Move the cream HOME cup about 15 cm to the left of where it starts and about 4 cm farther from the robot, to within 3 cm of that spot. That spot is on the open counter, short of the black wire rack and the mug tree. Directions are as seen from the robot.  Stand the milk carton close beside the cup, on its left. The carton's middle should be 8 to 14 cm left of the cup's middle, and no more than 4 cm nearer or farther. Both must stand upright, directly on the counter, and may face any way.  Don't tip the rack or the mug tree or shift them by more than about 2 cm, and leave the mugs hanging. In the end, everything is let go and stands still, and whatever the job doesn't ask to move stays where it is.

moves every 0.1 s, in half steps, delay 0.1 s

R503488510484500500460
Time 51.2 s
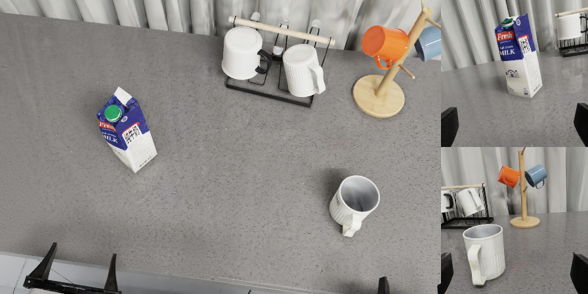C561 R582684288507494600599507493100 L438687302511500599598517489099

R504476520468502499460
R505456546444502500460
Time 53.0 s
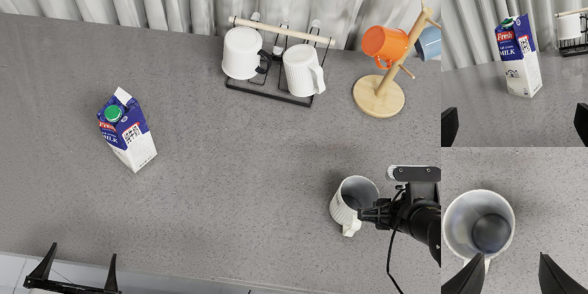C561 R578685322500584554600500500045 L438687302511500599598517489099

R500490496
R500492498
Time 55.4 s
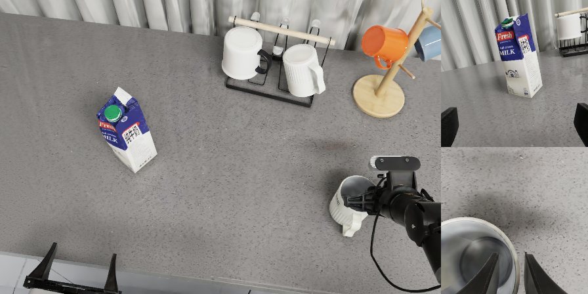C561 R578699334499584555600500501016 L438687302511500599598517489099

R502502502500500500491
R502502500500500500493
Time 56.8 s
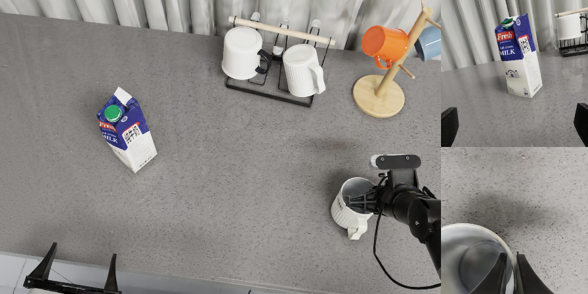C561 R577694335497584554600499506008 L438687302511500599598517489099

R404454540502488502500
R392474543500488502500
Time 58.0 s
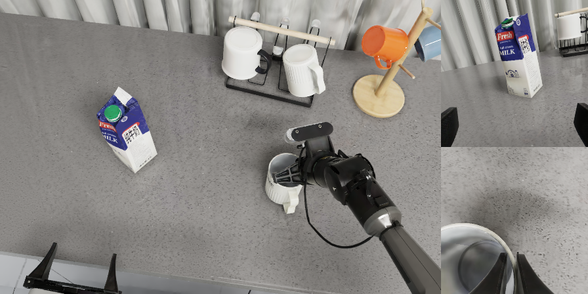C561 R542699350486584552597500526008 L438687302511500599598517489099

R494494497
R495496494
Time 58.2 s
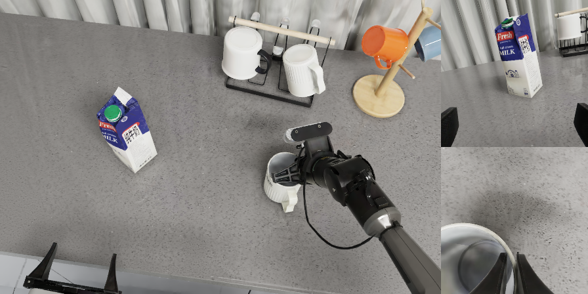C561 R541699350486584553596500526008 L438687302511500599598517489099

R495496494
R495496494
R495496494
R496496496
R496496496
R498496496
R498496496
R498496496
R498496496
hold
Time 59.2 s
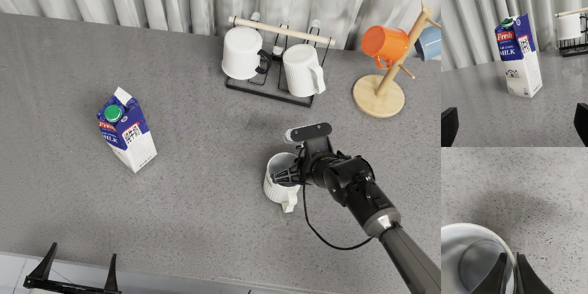C561 R541699350485584553596500527008 L438687302511500599598517489099

hold
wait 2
R500498500500502500537
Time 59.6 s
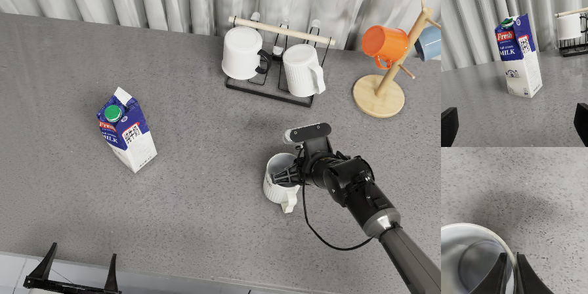C561 R541699350485584553596500527008 L438687302511500599598517489099

R500498500500502500537
R500496502500502500524
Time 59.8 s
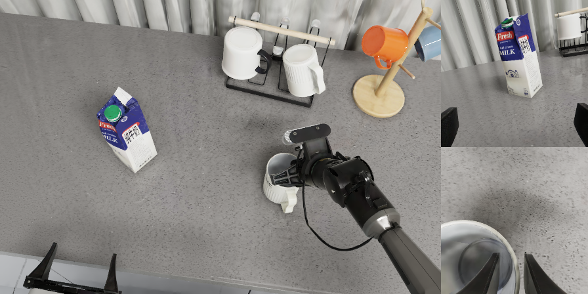C561 R541699349485584552596500527039 L438687302511500599598517489099

R503492506502502500505
R503492506
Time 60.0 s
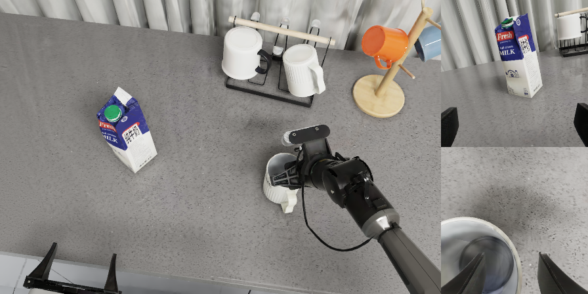C561 R541700349486585551596500527044 L438687302511500599598517489099

R501492508
R501492508
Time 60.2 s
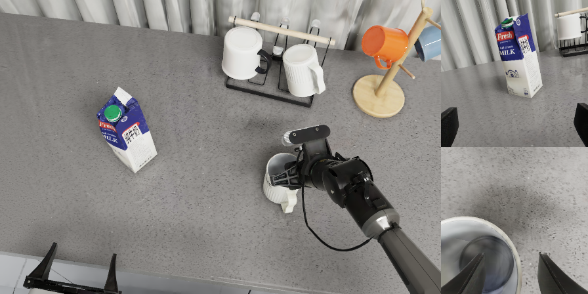C561 R541699349486585551596500526044 L438687302511500599598517489099

R501476506
R502462504
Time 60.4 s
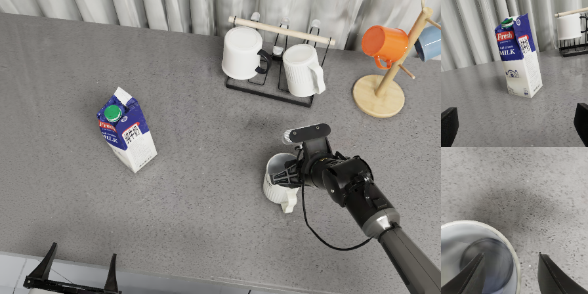C561 R541698350486584552596500526044 L438687302511500599598517489099

R505432491
R510406481
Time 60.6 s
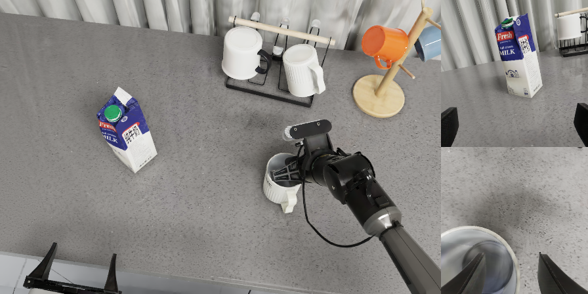C561 R541694350486584552597500526044 L438687302511500599598517489099

R523408445
R534420416
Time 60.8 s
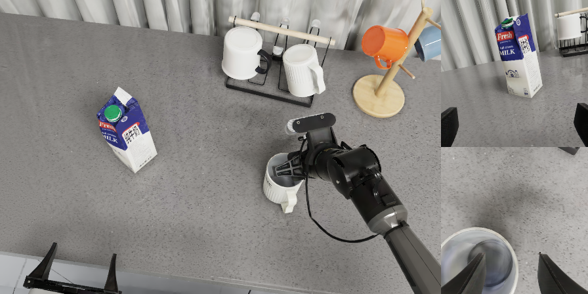C561 R542685347486584552597500526044 L438687302511500599598517489099

R527456435
R516488464
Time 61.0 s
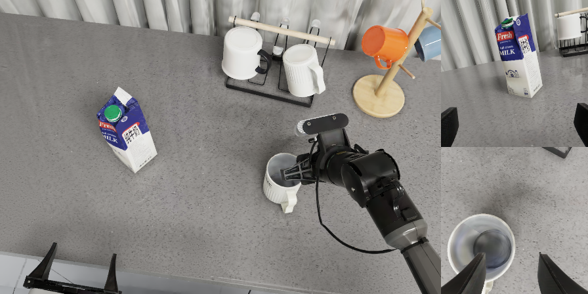C561 R544678341486583554597500526044 L438687302511500599598517489099

R507508489
R504514496
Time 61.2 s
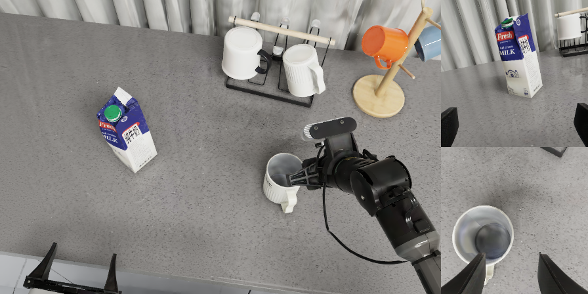C561 R545678340486583554597500526044 L438687302511500599598517489099

R502512498
R502512498
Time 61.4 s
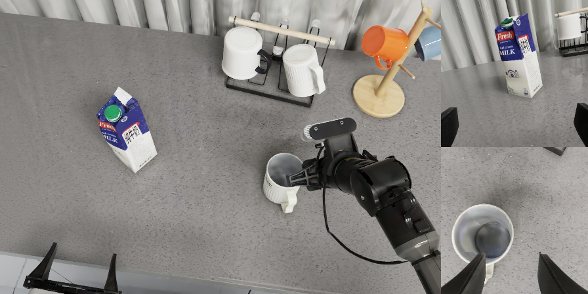C561 R545678339486583554597500526044 L438687302511500599598517489099

R502510498
R502506500
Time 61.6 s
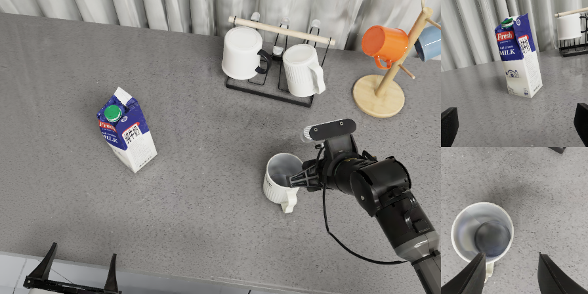C561 R545679339486584553597500526044 L438687302511500599598517489099

hold
hold
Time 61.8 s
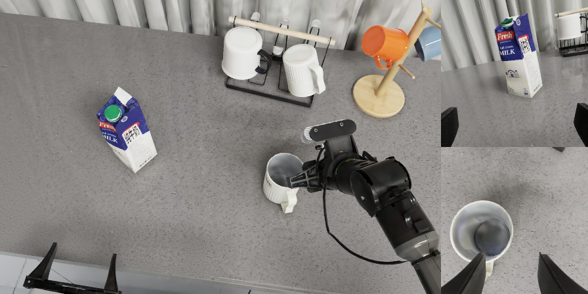C561 R545679339486584553597500526044 L438687302511500599598517489099

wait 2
L487468513505492506500
L475438529509484511500
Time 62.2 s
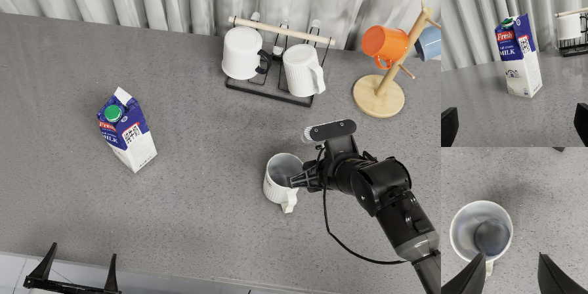C561 R545679339486584553597500526044 L438688303510502599598517490099

L474394563516484518500
L477356589523486526500
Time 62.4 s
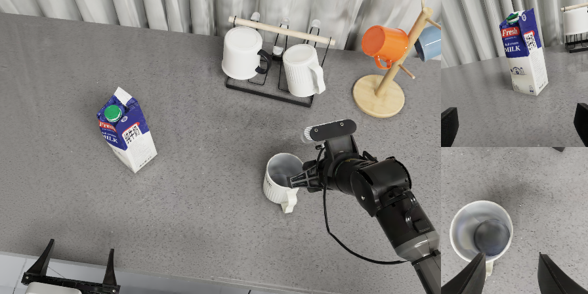C561 R545679339486584553597500526044 L435684307505503600598521495099

L491368604523496524500
L501410586516508516500
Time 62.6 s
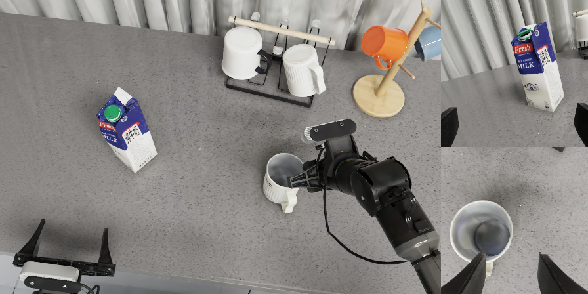C561 R545679339486584553597500526044 L434674315501499600596529499099

L512436601507522513500
L520478621494540503500
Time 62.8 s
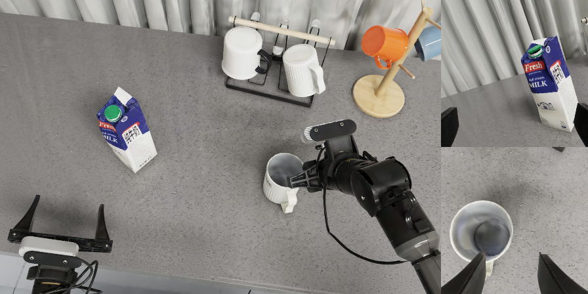C561 R545679339486584553597500526044 L433670323503499600594533498099

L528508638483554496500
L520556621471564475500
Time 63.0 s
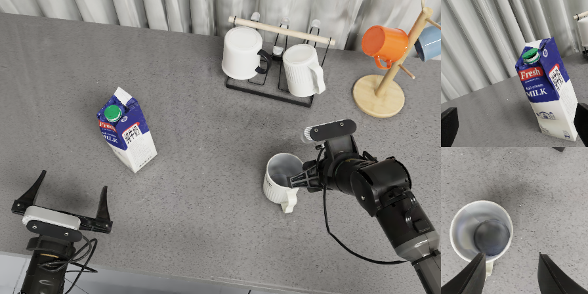C561 R545679339486584553597500526044 L435673335517505598592534482099

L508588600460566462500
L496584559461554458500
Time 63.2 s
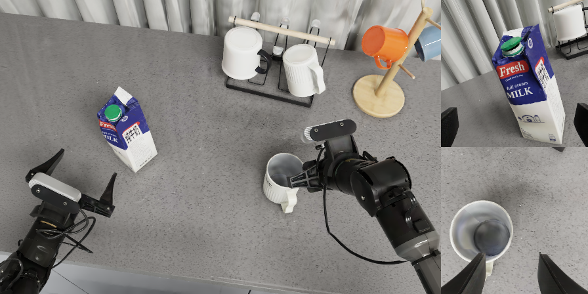C561 R545679339486584553597500526044 L437683345538517591589520459099

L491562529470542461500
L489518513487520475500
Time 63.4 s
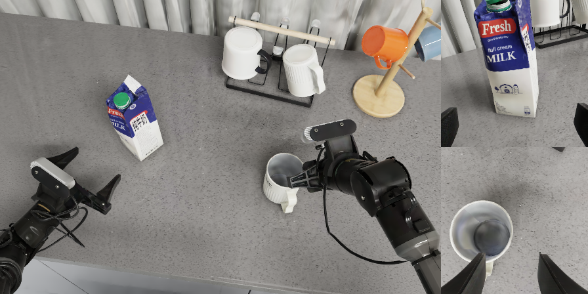C561 R545679339486584553597500526044 L437693347553523581583503445099

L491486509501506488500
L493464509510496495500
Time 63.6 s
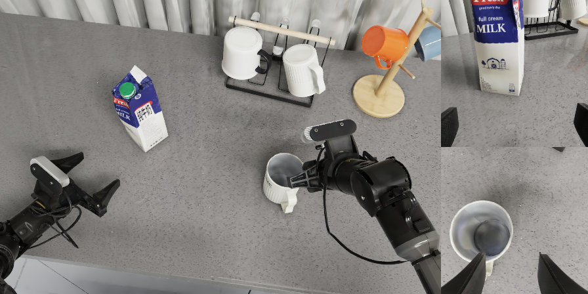C561 R545679339486584553597500526044 L437696347558525578581496441099

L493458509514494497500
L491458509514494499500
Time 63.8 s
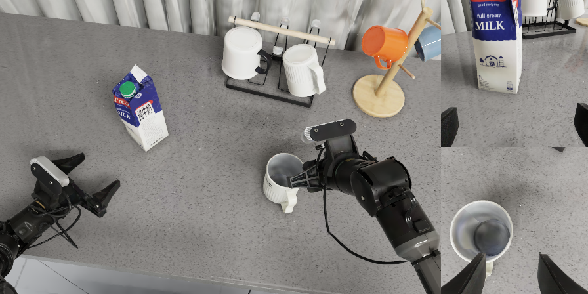C561 R545679339486584553597500526044 L437696347558525578581496441099

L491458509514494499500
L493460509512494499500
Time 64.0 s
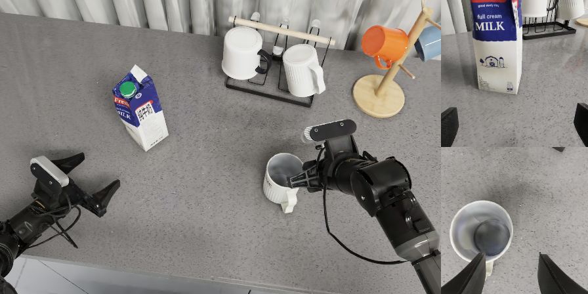C561 R545679339486584553597500526044 L437695347557524578581497442099

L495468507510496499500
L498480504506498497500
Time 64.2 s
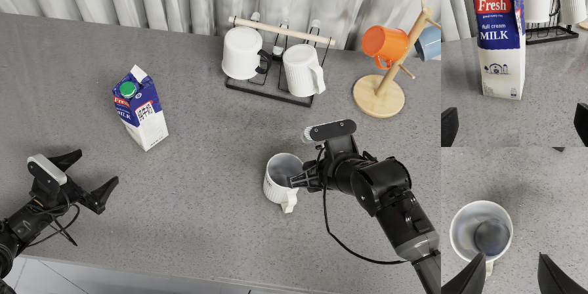C561 R545679339486584553597500526044 L436693348556521580582498443099

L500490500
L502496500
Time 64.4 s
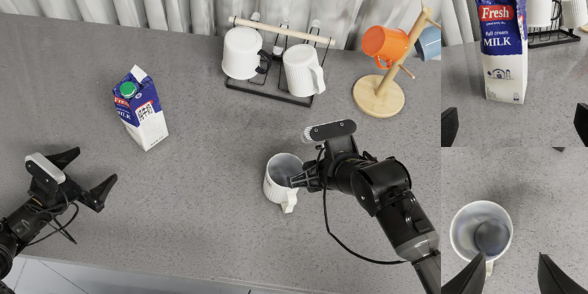C561 R545679339486584553597500526044 L436692349556521580582499443099

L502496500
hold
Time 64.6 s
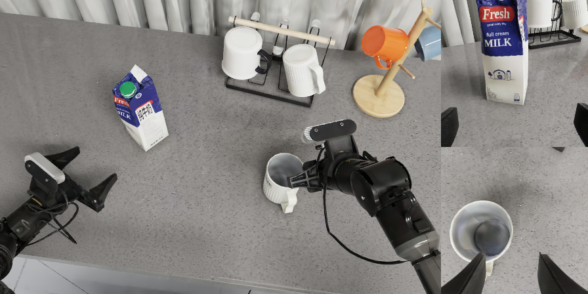C561 R545679339486584553597500526044 L436692349556520581582499443099

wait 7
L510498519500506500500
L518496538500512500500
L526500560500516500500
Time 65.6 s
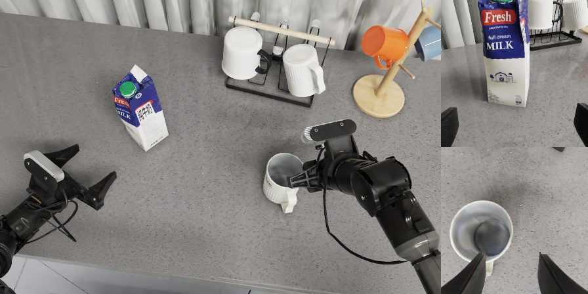C561 R545679339486584553597500526044 L436690352557519580581500442099

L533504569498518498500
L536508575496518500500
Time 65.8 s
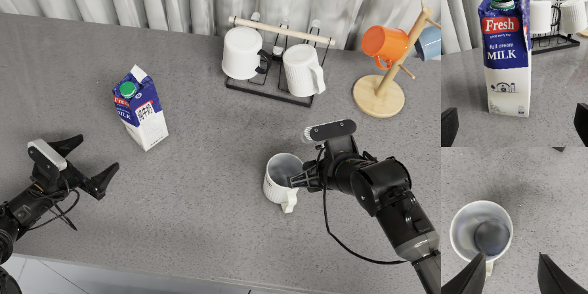C561 R545679339486584553597500526044 L438690358561518577578499438099

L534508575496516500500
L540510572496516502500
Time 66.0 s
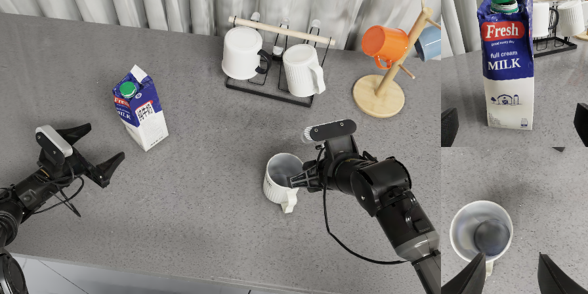C561 R545679339486584553597500526044 L441690364565518573575498434099

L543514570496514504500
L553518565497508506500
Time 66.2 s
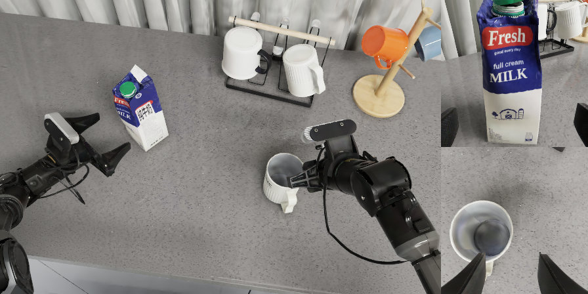C561 R545679339486584553597500526044 L445691370570517570571497430099

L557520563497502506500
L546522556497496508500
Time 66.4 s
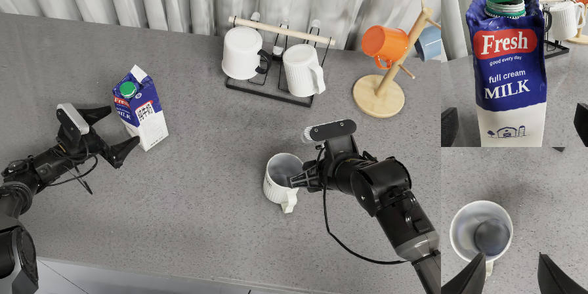C561 R545679339486584553597500526044 L451692374574517565566497425099

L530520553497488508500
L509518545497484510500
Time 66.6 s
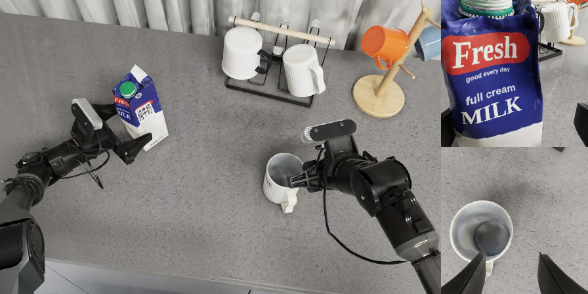C561 R545679339486584553597500526044 L456693376576516563564496424099

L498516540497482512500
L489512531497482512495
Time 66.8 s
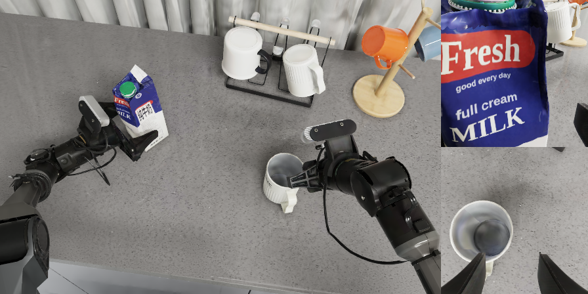C561 R545679339486584553597500526044 L458694378576516564565495424099

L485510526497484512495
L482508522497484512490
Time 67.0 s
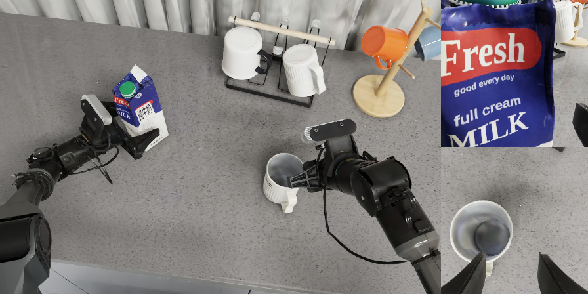C561 R545679339486584553597500526044 L458694379575516564565495425095

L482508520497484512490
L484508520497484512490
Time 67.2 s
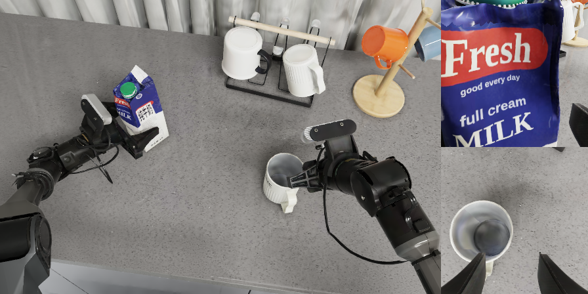C561 R545679339486584553597500526044 L458694379575516564565495425087

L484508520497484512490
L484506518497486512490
